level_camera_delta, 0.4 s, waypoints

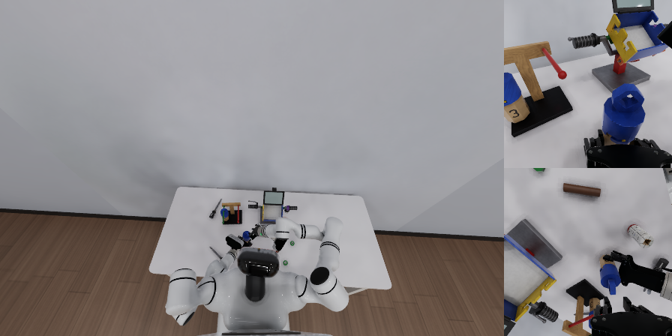R 0 1091 419, -40 86 31, -61 1 -79, 25. L -37 1242 429, 38 63 68, 86 2 -50, 42. Camera 1281, 0 78 63, 100 0 0

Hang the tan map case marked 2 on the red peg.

R548468501501499499501 L486492503499481503458
